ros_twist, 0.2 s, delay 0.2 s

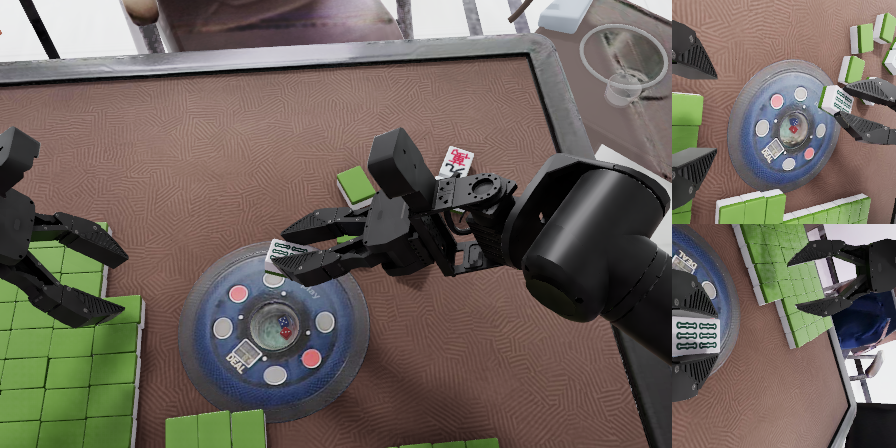R 502 58 81, 15 82 -54, 95 -28 -16, 35. L 472 258 81, -8 -60 -79, -98 -7 16, 65. Camera 161 28 752, 49 -3 -87, -7 -100 0

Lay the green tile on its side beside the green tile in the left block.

right_twist: {linear: {x: 0.003, y: -0.020, z: 0.034}, angular: {x: 0.38, y: 0.60, z: -0.15}}
right_gripper: {position: 0.000}
left_twist: {linear: {x: -0.001, y: -0.073, z: 0.051}, angular: {x: -0.41, y: -0.23, z: 0.29}}
left_gripper: {position: 0.068}
